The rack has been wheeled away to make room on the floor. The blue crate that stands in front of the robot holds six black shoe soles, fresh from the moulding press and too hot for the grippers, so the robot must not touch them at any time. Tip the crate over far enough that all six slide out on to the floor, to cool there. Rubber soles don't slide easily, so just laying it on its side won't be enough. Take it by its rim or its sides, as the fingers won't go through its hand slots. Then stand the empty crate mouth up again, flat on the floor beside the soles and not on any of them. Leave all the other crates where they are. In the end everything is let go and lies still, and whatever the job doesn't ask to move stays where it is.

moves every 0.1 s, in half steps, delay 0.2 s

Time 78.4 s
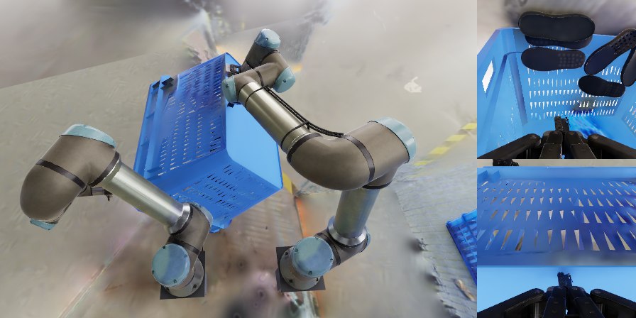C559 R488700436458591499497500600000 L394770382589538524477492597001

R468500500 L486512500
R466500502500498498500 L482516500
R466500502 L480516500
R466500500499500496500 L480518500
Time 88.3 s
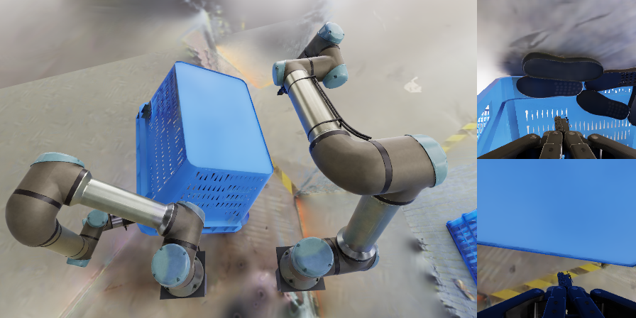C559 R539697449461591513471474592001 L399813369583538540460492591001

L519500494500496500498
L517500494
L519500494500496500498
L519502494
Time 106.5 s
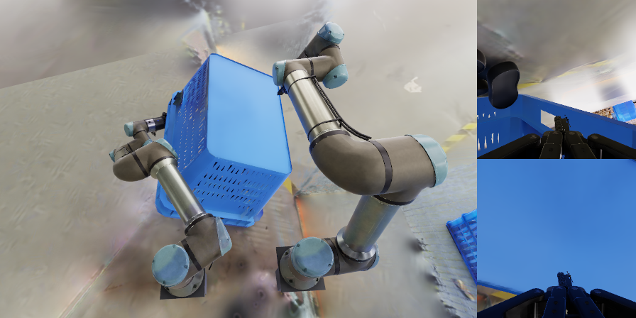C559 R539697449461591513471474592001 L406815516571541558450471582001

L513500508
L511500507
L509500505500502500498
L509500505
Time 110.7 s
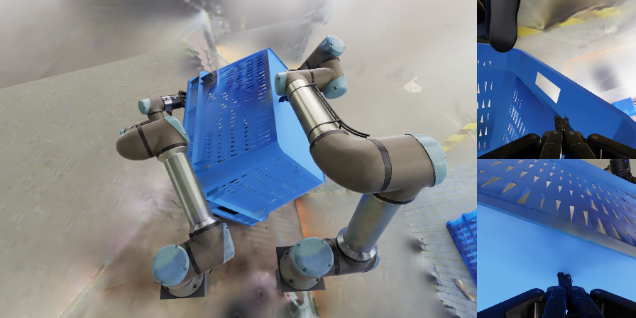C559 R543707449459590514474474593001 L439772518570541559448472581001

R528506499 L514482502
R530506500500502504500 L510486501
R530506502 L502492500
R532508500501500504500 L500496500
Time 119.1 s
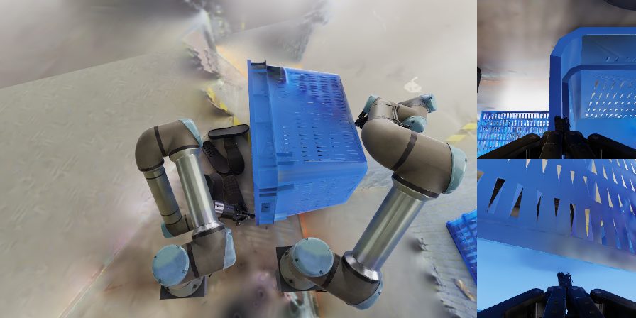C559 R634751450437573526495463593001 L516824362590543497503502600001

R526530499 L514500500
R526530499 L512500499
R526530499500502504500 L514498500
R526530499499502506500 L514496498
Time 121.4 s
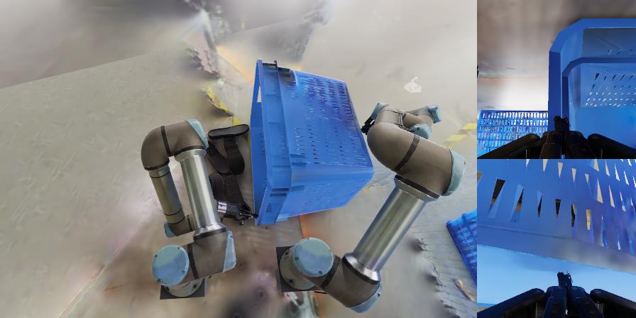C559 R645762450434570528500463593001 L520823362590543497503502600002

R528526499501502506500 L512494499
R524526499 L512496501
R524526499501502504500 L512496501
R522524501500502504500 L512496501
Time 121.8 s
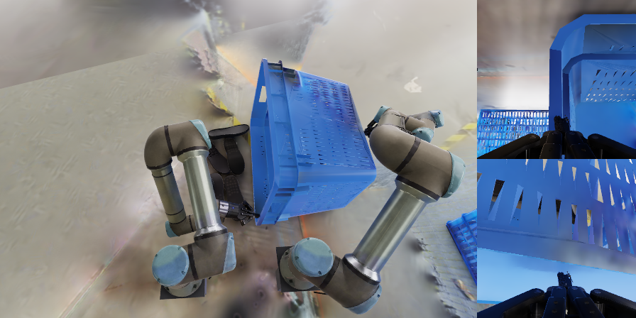C559 R650767450433568529502462592001 L523822362590543497503502600002

R520524500 L510496499
R518520500500500504500 L510496499
R516518500501502504500 L508498499
R514518500 L508498499
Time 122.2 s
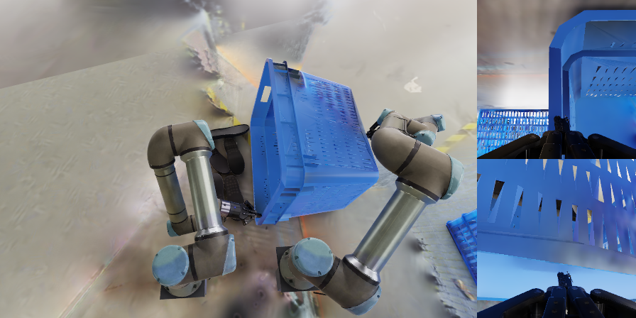C559 R654771450432567530503462593001 L524822362590543497503502600002

R514516500 L506500499
R512516499500500504500
R510514499
R508510501
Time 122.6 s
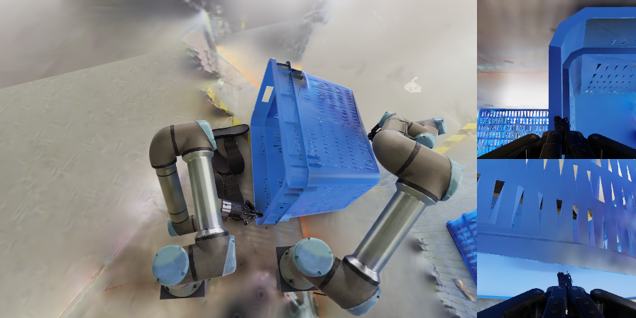C559 R657775450431566530505462592001 L526821362590543497503502600002

R508508501
R508508501502502502500
R508508501
R510508501
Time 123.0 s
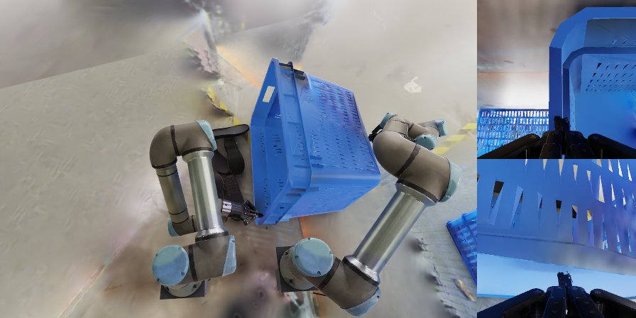C559 R659777450430565530505462592001 L526821362590543497503502600002

R512508499
R516504498498500502500 L496498501
R518502498 L494496501
R522500499 L486492502
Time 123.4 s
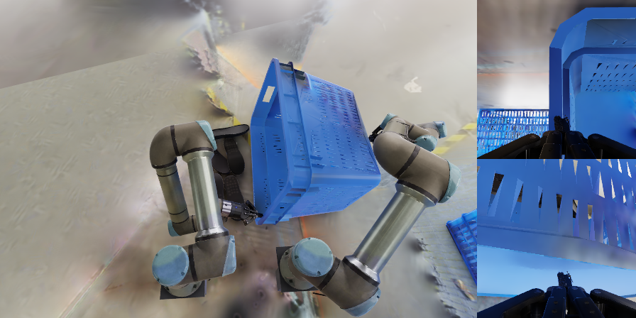C559 R660779450430564531506462592001 L526821362590543497503502600002

R522500499 L482490500
R516500498 L486492500
R508500499 L494498501
hold
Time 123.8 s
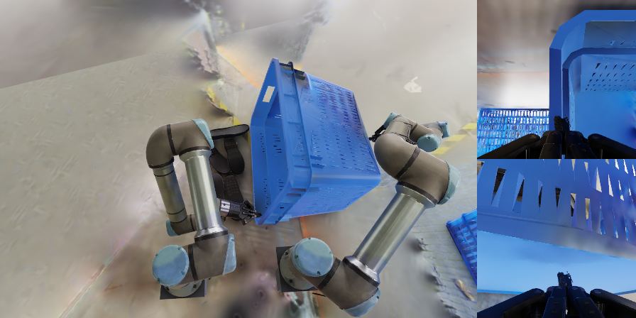C559 R663779450430564530506463593001 L524820362590543497503502600002

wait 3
R511496505 L493492505
R521492513 L487486508
R528466520503500492500 L471472521
R528442520504500486500 L460464527
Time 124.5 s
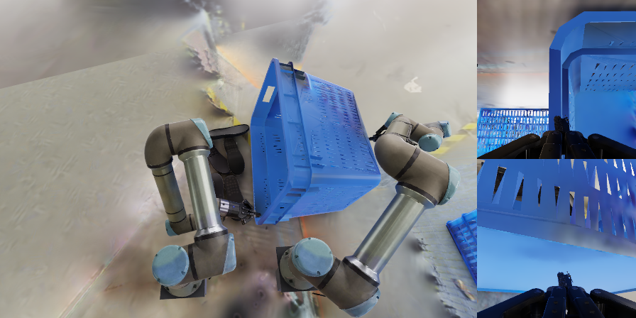C559 R665778450430564531506463593001 L523819363590543497503502600002

R516396516503498474500 L437448540
R504364513504498468500 L422440545
R476344499503494460500 L403436548502498502514
R459344489503490458500 L396440545503498504500
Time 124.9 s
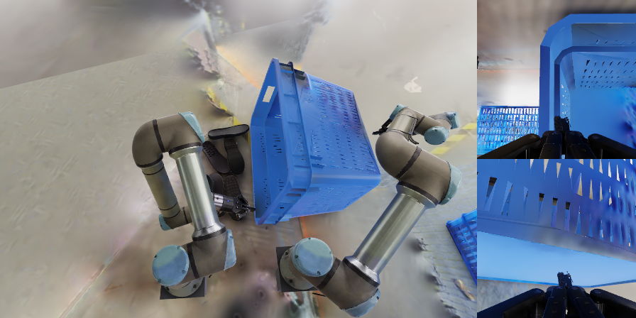C559 R669767453436571531502461592001 L514812368590542497503503600002

R423360470504480454514 L382446540503496508510
R401380455504476454506 L379452533503496508500
R376406442502470454511 L374458527503494508504
R369418437501470456500 L374460525505496509507
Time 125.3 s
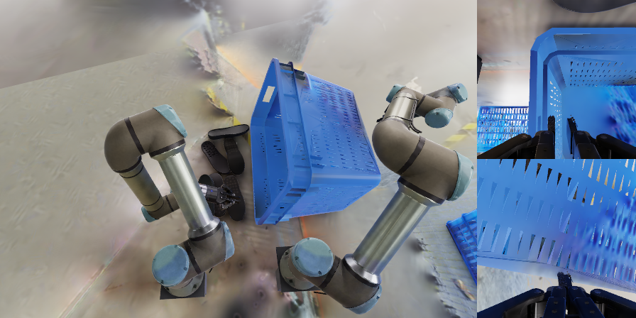C559 R660741450455585528483461591006 L494802376589545499501501600014

R365426435501468456508 L370460524505496511514
R363426435501468456506 L372460524505496511508
R363426435499466456510 L370460522503494510515
R363428435499466458506 L372460522503494508508
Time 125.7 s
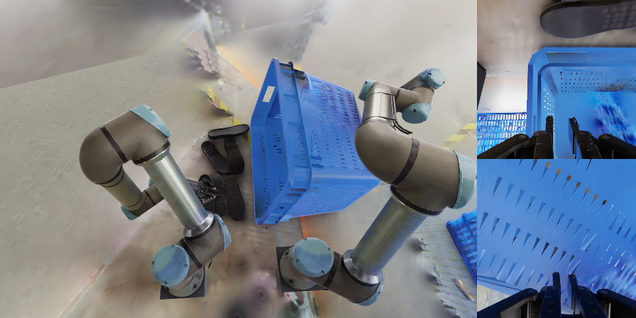C559 R633725437479595521453471583015 L468793381586551503498499600027

R365428435501468458511 L370460522503494508514
R365428435501468458506 L372460524505496509508
R363428435501468456510 L372460524505496511514
R363430437499466456505 L372460524505496511508
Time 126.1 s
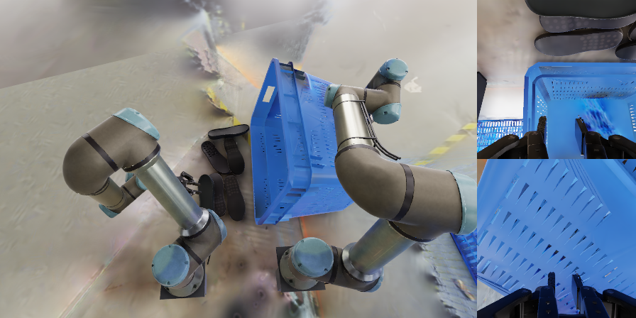C559 R611714426499598518433486573024 L448787385583555506495497600039

R356442446496464453509 L372460522503494510515
R351452453490464450505 L370460522503494510508
R341472468483462443507 L372460522503494510515
R339484480479462441500 L370460522505496509507
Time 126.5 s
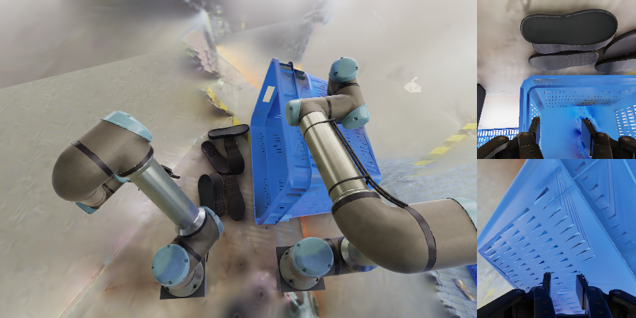C559 R582702414527595518417513553035 L421779389579561510491494599058

R338498492477460439506 L374460523505496509514
R341502496475462438500 L374462521505496509507
R363516497477466441506 L391468519503494508513
R386524496479468443500 L403472516501496506505
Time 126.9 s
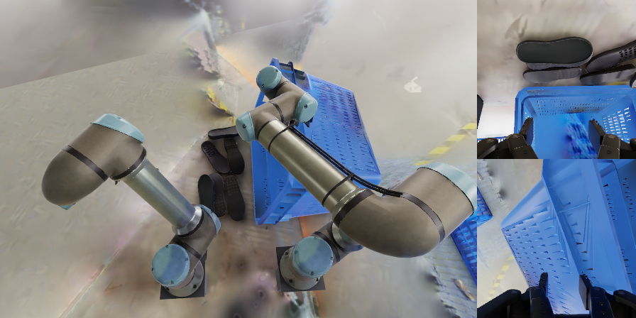C559 R556700411554583516418547531040 L401772393575565514489491599069

R436552494482474449506 L420476514501496506509
R468568494484476452500 L424476513501498506500
R511580493489484460505 L430478511501496506509
R525576493492486469500 L430480511
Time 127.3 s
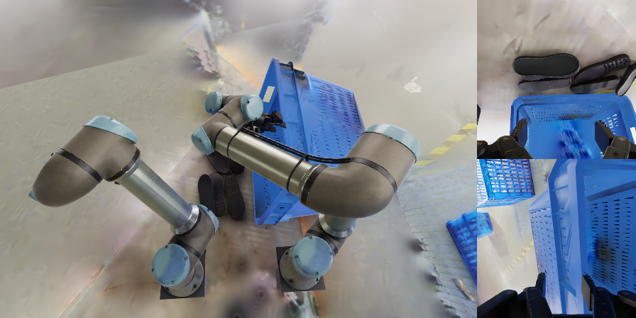C559 R538708410578559519439579507047 L382766396571568517487489599082

R531558496495494479500 L449486508502498502505
R521542497498496488500 L463490505
R508518499499498494500 L484496502
R504508499 L492498501
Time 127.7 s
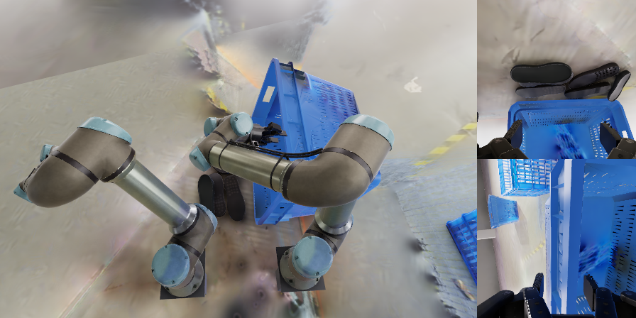C559 R542719410585547522452587500049 L372763398570569518486488598087

hold
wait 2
R512506501
R524512505
R545520510
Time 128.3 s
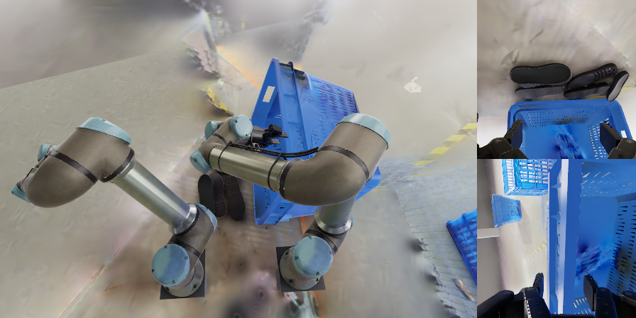C559 R543721409586546522453588499049 L371763398570569519486488598087

R555522513
R561522514
R555520513
R539506509
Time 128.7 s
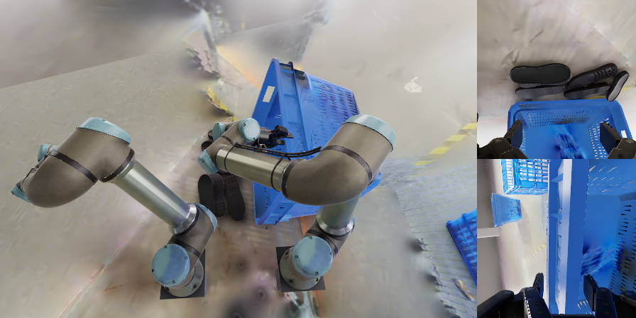C559 R550725411586546522453588499049 L371763398570569519486488598087

R524496505
R516488502
R516488500
R520488500502500502500
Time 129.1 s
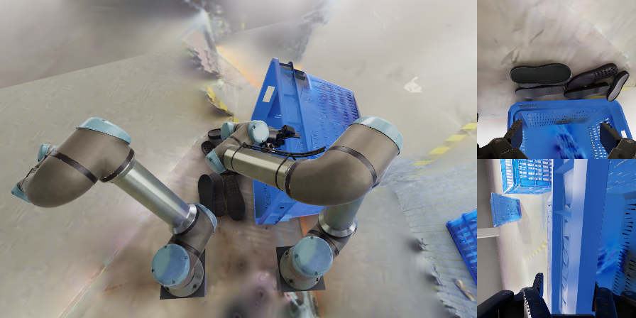C559 R557726413586546522453588499050 L371763398570569519486488598087

R520488500
R524486501501500504500
R526484499
R530482500500500504500
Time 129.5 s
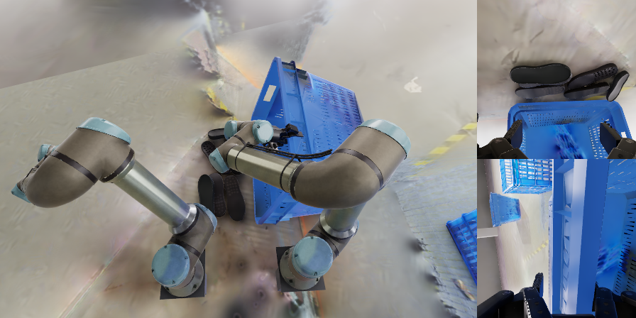C559 R560724413585547523452588499050 L371763398570569519486488598087

R532482500500500504500
R540478501499500506500
R544476501501500506500
R554472501501500506500
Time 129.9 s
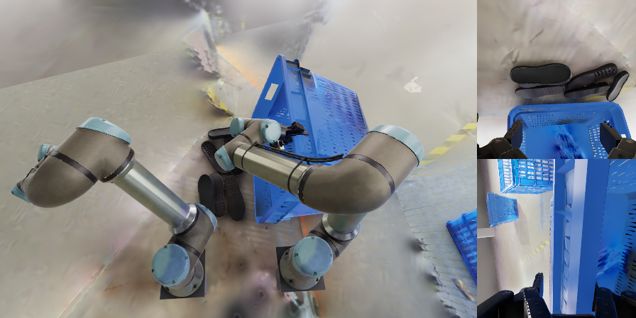C559 R565721413584549522450587499050 L371763398570569519486488598087

R558470501501500506500
R572466501501500508494
R580464502501500510494
R597462502503498510492
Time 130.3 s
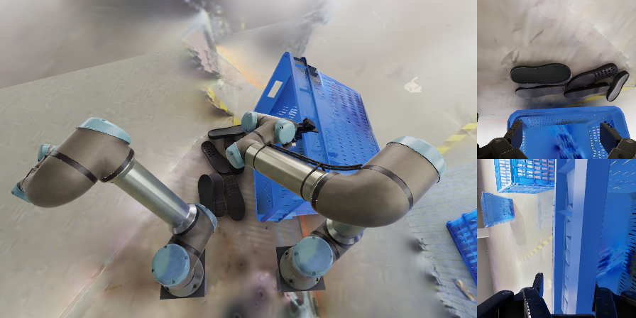C559 R575717413582552523447585499050 L371763398570569519486488598087

R604460503502496512500
R612462506506492513495
R612466506508490513500
R612470506511488511495
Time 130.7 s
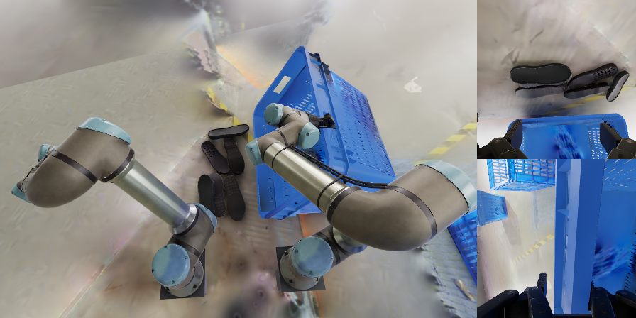C559 R592710414578558525441580498042 L371763398570569519486488598087

R612474506510490513500
R614478504510490515500
R616482504510490515500
R616488504510488515500
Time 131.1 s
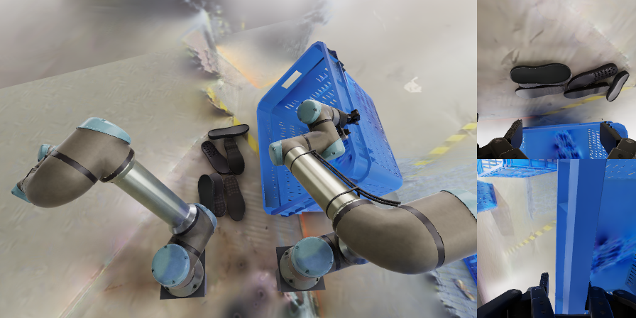C559 R612705415571562534434575499037 L371763398570569519486488598087

R614492504510488515500
R614494506512488516495
R614498506512490516495
R616504504512490516494
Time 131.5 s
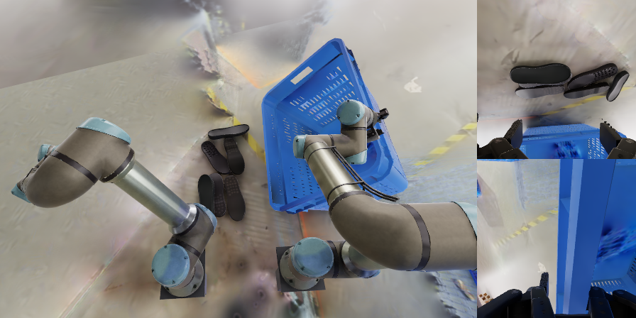C559 R633703416561567543427568498037 L371763398570569519486488598087

R614506504512490518500
R612508504512490516500
R610510506512492516500
R606514505512492514500
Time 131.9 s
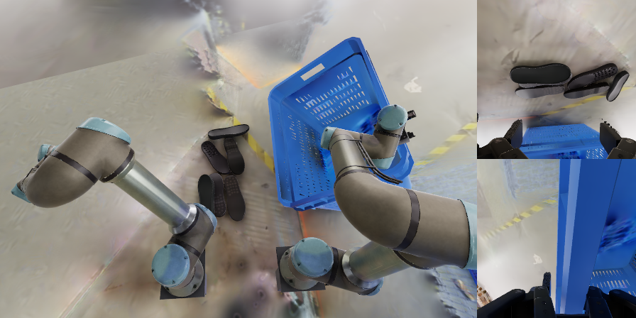C559 R657704417549569553419559498031 L371763398570569519486488598087

R604514507512492514500
R602516507512492514492
R602518507510494513492
R600522506510494513487
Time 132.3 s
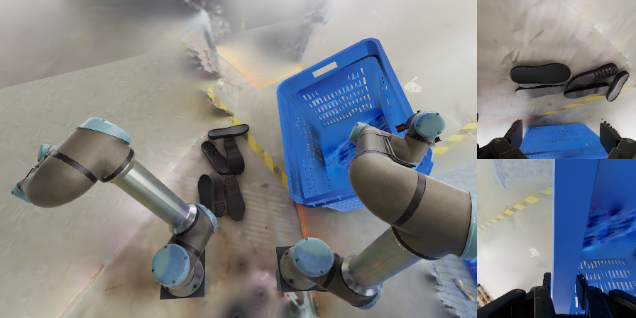C559 R674707418541569560415553498031 L371763398570569519486488598087

R598528506510494513494
R598532504508496515489
R596536504504498517494
R595540502500500518489
